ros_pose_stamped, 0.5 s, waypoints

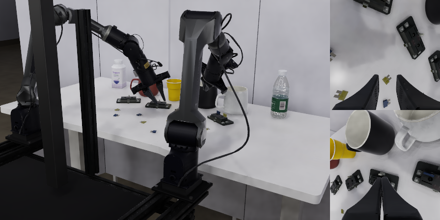R 431 -140 113, 48 46 -74, -13 -80 -58, 0. L 319 -7 75, 37 -27 -89, 52 -73 44, 24. Camera -826 -796 500, 79 53 -32, 56 -83 0
right_pose: {position: {x: 0.4305, y: -0.1397, z: 0.1131}, orientation: {x: -0.924, y: 0.135, z: -0.219, w: 0.283}}
right_gripper: {position: 0.0000}
left_pose: {position: {x: 0.3185, y: -0.0068, z: 0.0746}, orientation: {x: 0.921, y: 0.309, z: 0.133, w: 0.193}}
left_gripper: {position: 0.0240}

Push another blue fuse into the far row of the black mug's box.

right_pose: {position: {x: 0.4342, y: -0.1061, z: 0.0610}, orientation: {x: -0.919, y: 0.208, z: -0.183, w: 0.279}}
left_pose: {position: {x: 0.2743, y: 0.0919, z: 0.0562}, orientation: {x: 0.706, y: 0.674, z: -0.083, w: 0.202}}
left_gripper: {position: 0.0277}
